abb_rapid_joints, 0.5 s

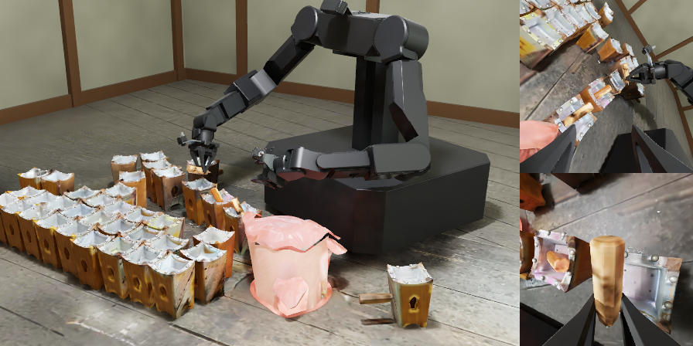R joints -16 44 33 -84 -69 -3 54, 418 -286 196, 31 39 -87, 18 -92 -35, 22. L joints 18 -25 -28 85 80 -17 -52, 430 68 297, 26 -89 -38, -52 -46 72, 55. Camera 1383 1485 916, -53 -78 -34, -83 56 0
T_ROB_R: MoveAbsJ [-16.1,44.0,33.3,-83.8,-68.6,-2.8,54.0], vmax, fine, tool0;
T_ROB_R: g_MoveTo 22.1;
T_ROB_L: MoveAbsJ [17.7,-25.2,-28.1,85.1,79.6,-17.1,-52.1], vmax, fine, tool0;
T_ROB_L: g_MoveTo 55.1;

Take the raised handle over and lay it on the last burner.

T_ROB_R: MoveAbsJ [-16.4,42.6,35.2,-77.9,-66.1,-1.2,52.0], vmax, fine, tool0;
T_ROB_R: g_MoveTo 0.0;
T_ROB_L: MoveAbsJ [16.0,-29.3,-26.0,83.3,82.4,-21.3,-52.8], vmax, fine, tool0;
T_ROB_L: g_MoveTo 55.7;
